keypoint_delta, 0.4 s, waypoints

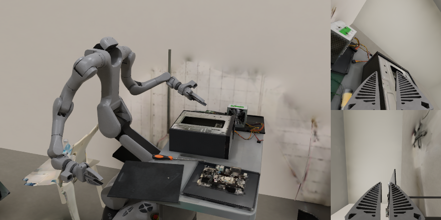R -331 847 1263, 81 0 -58, 0 100 0, 20. L 277 671 1996, 66 27 -71, -38 -69 -62, 47. Camera 884, 0 34 94, 100 0 0

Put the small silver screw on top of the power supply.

R500500500500495500500504500 L508485484495465495501482485
